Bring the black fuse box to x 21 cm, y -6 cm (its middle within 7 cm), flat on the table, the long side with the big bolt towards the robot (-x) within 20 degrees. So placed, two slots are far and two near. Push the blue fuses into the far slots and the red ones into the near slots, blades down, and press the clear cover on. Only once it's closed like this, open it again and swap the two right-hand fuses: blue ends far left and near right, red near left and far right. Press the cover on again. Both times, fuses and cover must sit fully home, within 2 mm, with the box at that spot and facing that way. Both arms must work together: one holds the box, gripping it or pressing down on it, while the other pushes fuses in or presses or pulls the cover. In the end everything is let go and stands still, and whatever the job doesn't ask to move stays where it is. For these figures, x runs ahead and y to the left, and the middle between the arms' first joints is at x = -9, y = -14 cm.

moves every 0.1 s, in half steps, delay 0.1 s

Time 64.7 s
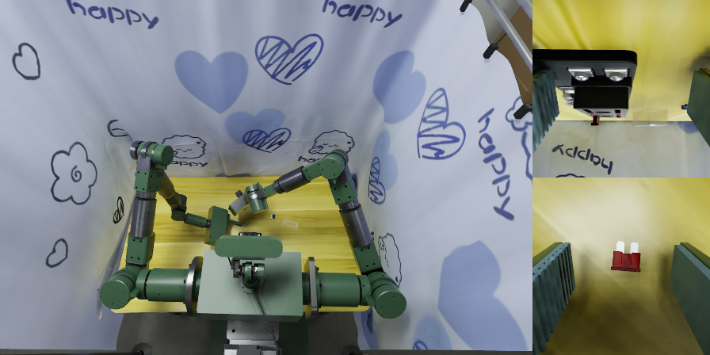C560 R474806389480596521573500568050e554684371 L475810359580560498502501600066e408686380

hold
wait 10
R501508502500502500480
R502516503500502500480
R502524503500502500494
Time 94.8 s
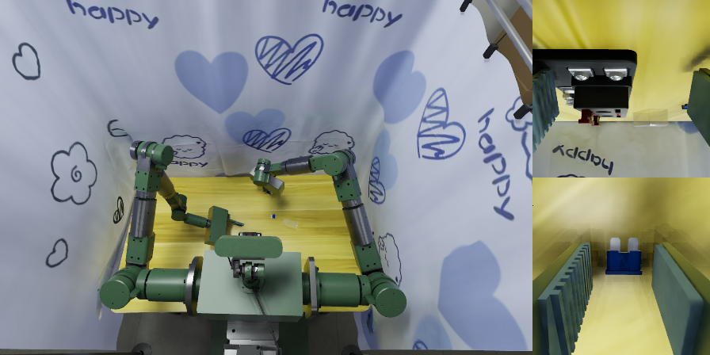C560 R503812411506599510585500447031e561691376 L475810359580560498502500600066e408685380

R500510500
R500506500
R500502500500500500478
R500500500500500500478
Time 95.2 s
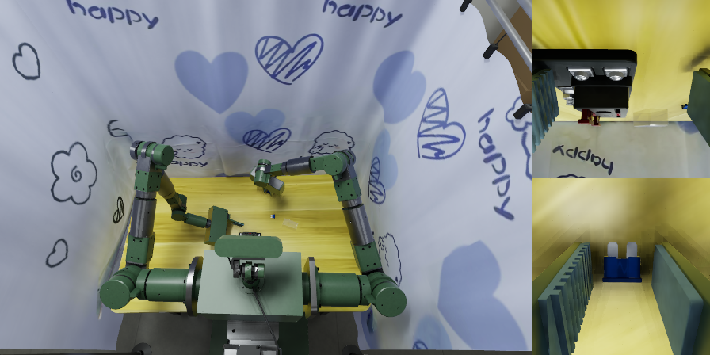C560 R504813411507599510585500447024e561692377 L475810359580560498502500600066e408685380

R500500500500500500492
R500500500500500500492
R500500500500500500492
R500498500500496500490
R500494500500492500490
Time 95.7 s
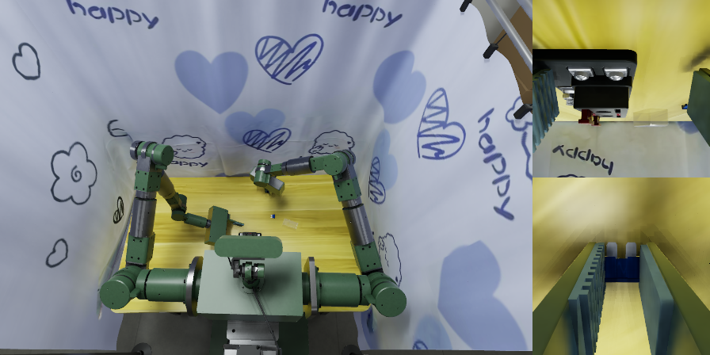C560 R504813411507599510585500447018e562692377 L475810359580560498502500600066e408685380

R499490498497484500490
R499486498494476499490
R494488495494470499490
R490492493496466501490
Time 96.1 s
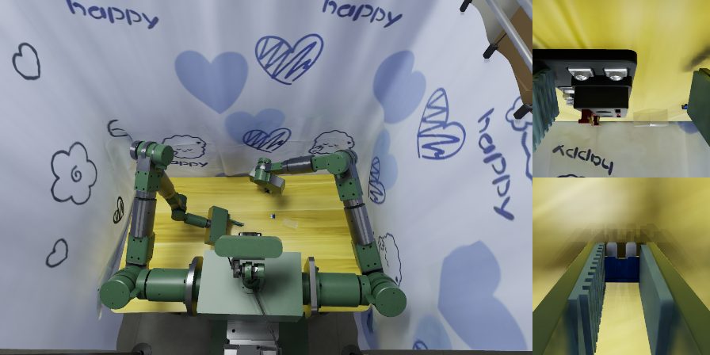C560 R503811411506599509592498460018e563692378 L475810359580560498502500600066e408685380

R486496491496464501490
R483498488496464501490
R482498486496466501490
R483498488496466501490e486496495
